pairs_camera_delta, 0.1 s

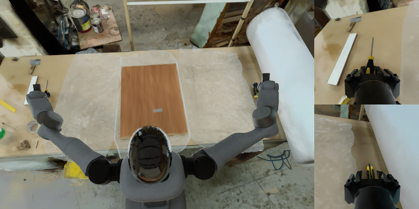R 754 -154 1351, 30 -20 93, 95 1 -31, 46. L -863 -82 1389, -38 -16 91, 92 -12 36, 28. Camera 1209, 0 -49 -87

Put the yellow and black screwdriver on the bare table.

R: position x=+0 y=+0 z=+0 grip=-1 | L: position x=-1 y=+4 z=+10 rotation rx=+0.2 ry=-0.1 rz=+0.2 grip=-28
